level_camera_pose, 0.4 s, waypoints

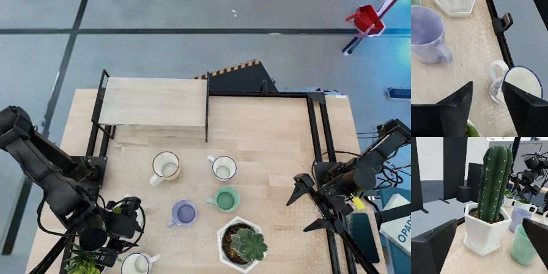R 265 703 23, -85 7 -52, -52 -16 84, 80. L -211 748 -37, 55 76 -36, -24 -27 -93, 35. Camera 899, -1 93 36, 100 1 0
R566676256415507448448484584080 L447687241555576464476473407035

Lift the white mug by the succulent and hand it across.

L445691230521596482471488405034
